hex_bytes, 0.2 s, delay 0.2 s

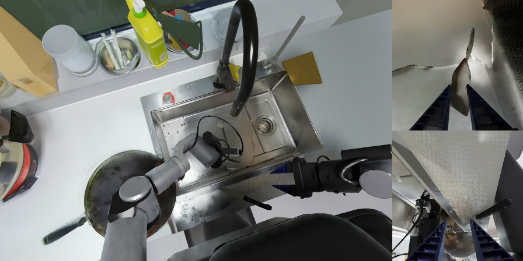R 276 691 -19, -53 85 -4, 9 0 -100, 41. L 114 924 85, 39 92 0, -1 0 -100, 29. Camera 937, 0 97 22, 100 0 0

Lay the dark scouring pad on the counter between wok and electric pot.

80080080080080080097881480C68D800800800CB3
